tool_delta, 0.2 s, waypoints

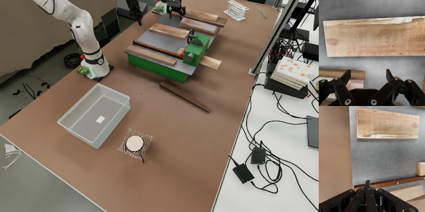R -143 636 1204, 27 95 -15, 84 -31 -45, 0. L 121 695 1373, 2 100 -1, -89 2 45, 87. Camera 868, -1 80 60, 100 1 0

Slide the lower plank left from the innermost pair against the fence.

R500500500500500500501 L504507499497500500501
